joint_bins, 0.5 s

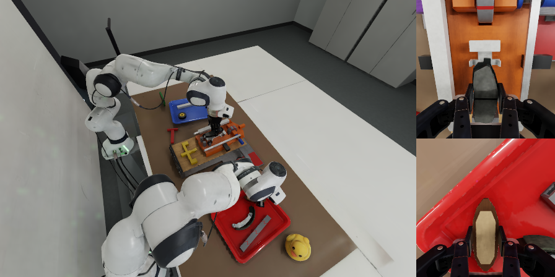R joints 10 21 -7 -111 4 133 35, 613 -363 22, -1 1 -100, -55 -84 0, 37. L joints -41 20 2 -87 1 109 -38, 551 31 185, 0 1 -100, 4 -100 -1, 38. Camera 245 -528 951, 26 55 -79, 90 -43 0

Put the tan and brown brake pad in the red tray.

128 131 128 128 129 131 128 1 128 129 128 121 128 137 127 1
